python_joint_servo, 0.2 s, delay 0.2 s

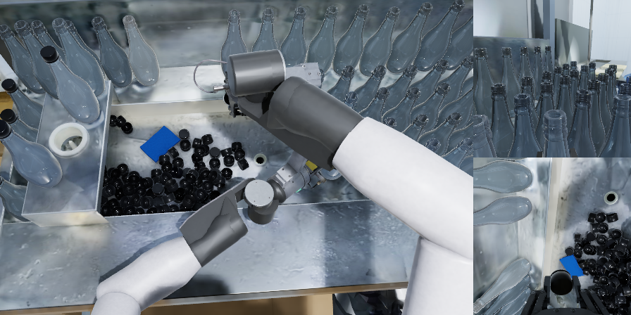R joints 129 9 -128 -66 -125 -32 -53, 588 -20 277, 45 15 -88, -88 -9 -46, 28. L joints -50 -2 68 -69 -47 10 5, 541 -276 153, 57 -81 -13, -81 -58 3, 37. Camera 101 0 983, 44 -3 -90, -7 -100 0
right.servo_j([2.245, 0.165, -2.227, -1.150, -2.186, -0.559, -0.929])
right.gripper.move(0.028)
left.servo_j([-0.869, -0.032, 1.178, -1.206, -0.812, 0.181, 0.094])
left.gripper.move(0.037)

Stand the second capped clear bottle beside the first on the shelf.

right.gripper.move(0.000)
left.servo_j([-0.894, 0.153, 1.171, -1.481, -0.822, 0.263, 0.116])
left.gripper.move(0.000)
